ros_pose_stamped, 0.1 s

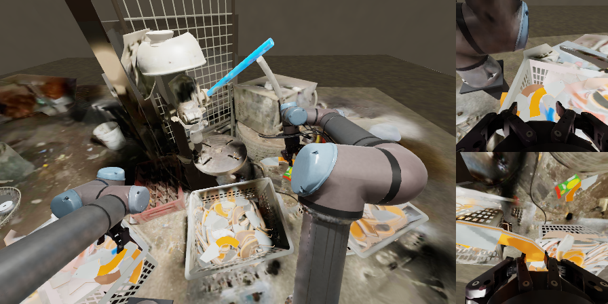R 635 -317 401, -45 -22 -87, 41 -91 2, 44. L 211 488 362, -53 16 -83, 25 97 3, 88. Camera 76 5 1016, 72 5 -69, 5 -100 -3
right_pose: {position: {x: 0.6353, y: -0.3170, z: 0.4011}, orientation: {x: 0.945, y: 0.202, z: -0.251, w: 0.063}}
right_gripper: {position: 0.0436}
left_pose: {position: {x: 0.2106, y: 0.4880, z: 0.3624}, orientation: {x: -0.116, y: -0.950, z: -0.052, w: 0.286}}
left_gripper: {position: 0.0876}

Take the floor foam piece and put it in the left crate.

right_pose: {position: {x: 0.5450, y: -0.2317, z: 0.4289}, orientation: {x: 0.938, y: 0.197, z: -0.283, w: 0.040}}
right_gripper: {position: 0.0040}
left_pose: {position: {x: 0.2106, y: 0.4880, z: 0.3624}, orientation: {x: -0.115, y: -0.950, z: -0.051, w: 0.286}}
